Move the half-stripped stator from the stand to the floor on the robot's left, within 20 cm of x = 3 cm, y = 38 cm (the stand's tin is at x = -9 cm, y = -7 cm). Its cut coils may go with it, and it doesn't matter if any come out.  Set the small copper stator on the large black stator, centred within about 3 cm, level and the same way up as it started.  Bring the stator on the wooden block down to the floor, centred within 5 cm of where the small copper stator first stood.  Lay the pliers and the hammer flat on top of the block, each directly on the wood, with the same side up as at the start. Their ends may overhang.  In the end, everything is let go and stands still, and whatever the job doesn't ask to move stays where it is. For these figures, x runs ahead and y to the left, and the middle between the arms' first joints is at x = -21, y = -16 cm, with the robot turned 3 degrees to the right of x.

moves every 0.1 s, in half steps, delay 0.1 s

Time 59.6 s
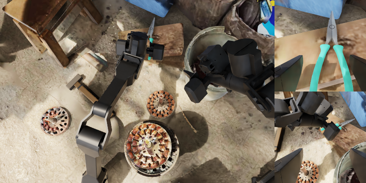C572 R529655313444562555570500571057 L491711367513561578598502482058

L499496498
hold
hold
hold
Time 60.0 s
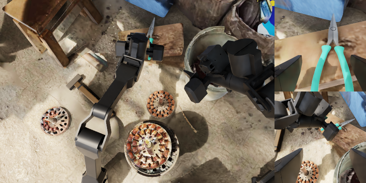C572 R529655313444562555570500571057 L491710367512559580599502483059

L483504493497494497500
L436512478491478492500
L376528454482456489500
L328540423476438485500
L308548392474426483500
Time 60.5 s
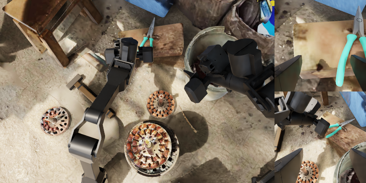C572 R529655313444562555570500571057 L474713360499565576600496504059

L306554367476420483500
L326552352480420483500
L358548352485428486500
L400538377489442491500
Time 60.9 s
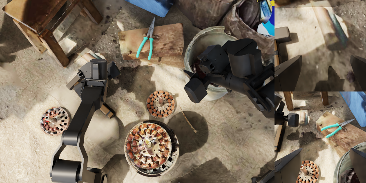C572 R529655313444562555570500571057 L434723329468578554578490562059

L441524420494464496500
L477510467497486499500
L496502493
hold
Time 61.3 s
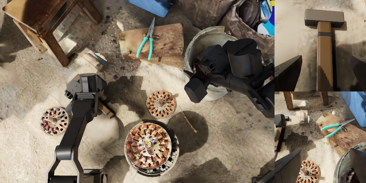C572 R529655313444562555570500571057 L426726319461580546567490573059

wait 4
L501512502
L501522504
L500530506
L500530506
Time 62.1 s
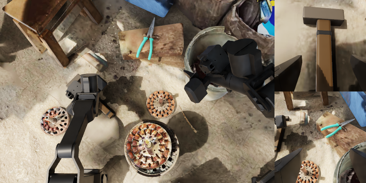C572 R529655313444562555570500571057 L427729320462580546568490573059

L500530506500500500495
L499530503500502500495
L499530503500502500492
L499530504
